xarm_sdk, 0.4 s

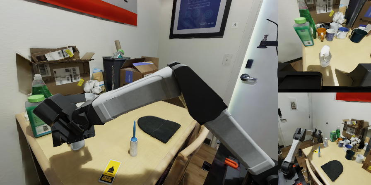R 531 267 102, 83 -30 -48, -34 -94 1, 74. Camera 107 409 425, 61 -72 -33, -75 -66 5
arm.set_servo_cartesian([531.1, 266.9, 101.6, 178.3, -61.6, -18.2])
arm.set_gripper_position(848)

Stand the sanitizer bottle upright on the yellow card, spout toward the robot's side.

arm.set_servo_cartesian([557.2, 257.1, 93.3, 178.0, -61.5, -17.9])
arm.set_gripper_position(845)
